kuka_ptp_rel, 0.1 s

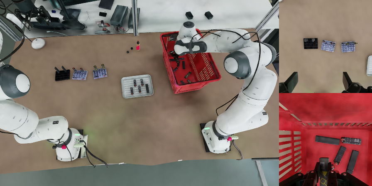R joints 8 27 12 -110 -7 139 14, 603 -314 115, 5 1 -100, 18 -98 0, 20. L joints 10 4 -10 -78 1 81 -4, 556 552 531, -1 -1 -100, 10 -99 1, 88. Camera -175 15 1166, 41 -1 -91, -5 -100 -1

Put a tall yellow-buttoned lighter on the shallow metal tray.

R: PTP_REL {A1 0.04, A2 -0.06, A3 -0.06, A4 -0.06, A5 0.04, A6 0.03, A7 -0.03}
R: GRIP(0.0)
